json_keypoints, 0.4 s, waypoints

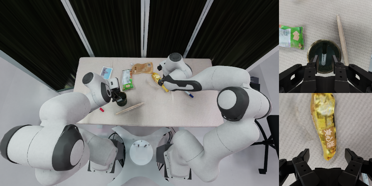R 504 -150 88, 1 0 -100, 56 -83 0, 72. L 348 186 148, 11 -34 -93, -95 -31 0, 28. Camera -26 21 1139, 38 2 -93, 8 -100 1
{"right": {"points": [503.1, -150.2, 207.7, 478.0, -112.3, 87.5, 529.9, -188.2, 87.9]}, "left": {"points": [335.2, 226.8, 260.0, 325.8, 178.9, 147.8, 371.1, 193.5, 147.8]}}

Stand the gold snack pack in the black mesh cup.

{"right": {"points": [518.2, -143.2, 143.1, 489.9, -107.6, 22.9, 547.7, -179.1, 23.3]}, "left": {"points": [348.7, 205.0, 198.8, 335.2, 159.8, 86.0, 381.4, 171.0, 86.0]}}
